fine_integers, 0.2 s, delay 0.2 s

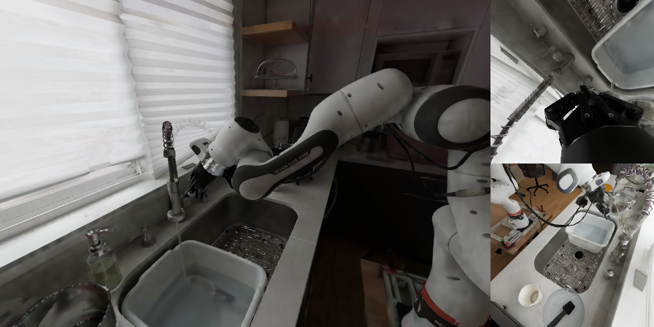R 763 81 205, 67 0 -75, -52 72 -47, 0. Camera 328 534 548, 40 -84 -36, -90 -43 0
76306,8142,20526,-9154,22663,-3555,2

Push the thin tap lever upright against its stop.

79037,-5396,17209,-9844,21373,-3406,0
